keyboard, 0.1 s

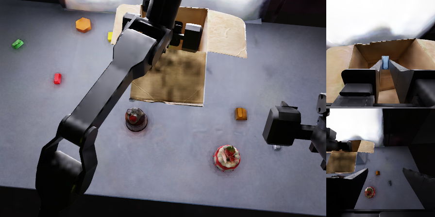R 262 461 182, 6 63 78, 100 2 -9, 85. L 9 585 461, 17 64 75, 97 0 -23, 13. Camera 747, 0 93 37, 100 0 0

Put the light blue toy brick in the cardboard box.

L> r1 z32
